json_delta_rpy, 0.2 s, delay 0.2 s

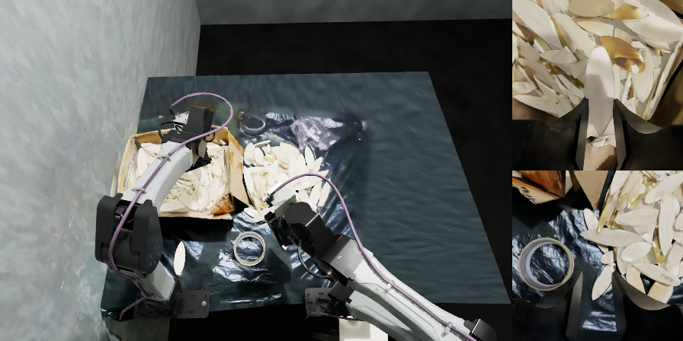R 192 -57 140, 63 49 -61, 62 -79 0, 32. L 385 183 115, 45 28 -85, 41 -91 -9, 26. Camera -48 -10 918, 45 1 -89, -1 -100 -1

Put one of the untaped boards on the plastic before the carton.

{"right": {"grip": 0.37}, "left": {"position": {"x": -24.8, "y": 0.8, "z": 5.8}, "rotation": {"roll": -0.6, "pitch": 0.2, "yaw": -1.7}, "grip": 0.00}}
